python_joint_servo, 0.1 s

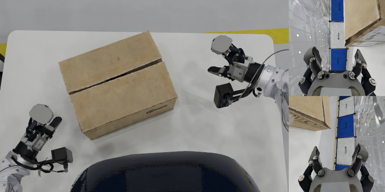R joints -32 -53 55 -63 -133 -9 -46, 583 -185 268, 55 80 -24, 33 6 94, 107. L joints 77 -45 -76 -91 139 18 22, 456 255 228, 83 -56 -4, -7 -4 -100, 107. Camera 247 17 1089, 27 -2 -96, -6 -100 0
right.servo_j([-0.562, -0.921, 0.963, -1.104, -2.325, -0.150, -0.797])
right.gripper.move(0.107)
left.servo_j([1.343, -0.780, -1.321, -1.595, 2.418, 0.318, 0.378])
left.gripper.move(0.107)

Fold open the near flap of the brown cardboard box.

left.servo_j([1.265, -0.822, -1.283, -1.561, 2.445, 0.285, 0.371])
